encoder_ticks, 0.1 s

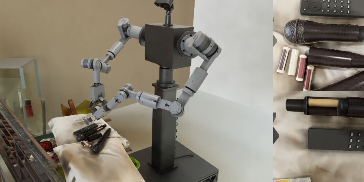R joints 151 -95 -109 -58 22 112 -65, 541 -93 192, -1 -1 -100, 96 29 -1, 73. L joints 50 87 -50 -74 -45 50 18, 627 2 198, 25 -70 -67, -95 -33 -1, 72. Torso joints 86. Base. Camera 1174 1423 947, -49 -80 -34, -85 53 0
3763,962,812,1387,2302,3325,1309,73,2617,3034,1476,1202,1534,2622,2254,72,86,0,0,2048

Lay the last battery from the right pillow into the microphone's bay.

done
